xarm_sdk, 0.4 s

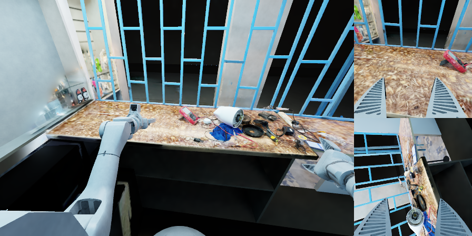R 227 -553 187, 85 -38 -36, -25 31 -92, 119. L 528 227 163, 90 -1 -44, 0 -100 2, 119. Base. Camera -224 23 614, 87 0 -50, 1 -100 0
right.set_servo_cartesian([227.4, -552.7, 187.0, -111.5, 9.7, -117.9])
right.set_gripper_position(842)
left.set_servo_cartesian([527.6, 226.5, 162.8, 176.7, -64.0, 2.7])
left.set_gripper_position(844)
base.move(0.0, 0.0, 0.0)

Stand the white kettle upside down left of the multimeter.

right.set_servo_cartesian([227.4, -553.0, 187.2, -111.4, 9.6, -117.9])
left.set_servo_cartesian([527.6, 226.5, 162.7, 176.7, -64.0, 2.7])
base.move(19.1, -3.2, 1.8)
